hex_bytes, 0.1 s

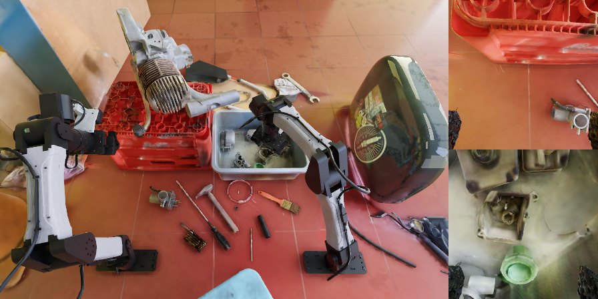R 163 819 535, 9 99 5, 79 -4 -61, 80. L -379 621 421, 3 88 48, 100 -3 -2, 94. Camera 937, -1 84 54, 100 1 0

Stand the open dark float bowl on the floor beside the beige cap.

7F37FF8327FC805809273800800800800800800000
